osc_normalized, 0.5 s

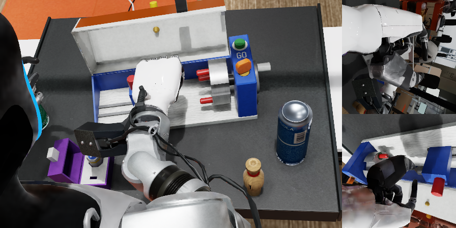R 394 -8 76, 50 5 -87, 86 14 50, 25, tips 11 84 183, 0 125 182, -11 83 117, -28 85 117, -46 87 119. L 286 128 266, 36 -84 40, -93 -33 15, 27, tips 6 -81 184, -4 -126 180, -16 -83 118, -33 -83 117, -51 -87 118. Camera -117 -199 740, 55 19 -81, 11 -98 -16

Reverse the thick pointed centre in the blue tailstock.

[0.032, 0.024, -0.050, 0.000, -0.006, 0.004, 0.33, 0.000, 0.000, 0.000, 0.000, 0.000, 0.000, 0.000, 0.000, 0.000, 0.000, 0.000, 0.000, 0.000, 0.000, 0.000, -0.001, -0.002, 0.002, 0.000, 0.000, 0.000, 0.30, 0.000, 0.000, 0.000, 0.000, 0.000, 0.000, 0.000, 0.000, 0.000, 0.000, 0.000, 0.000, 0.000, 0.000, 0.000]
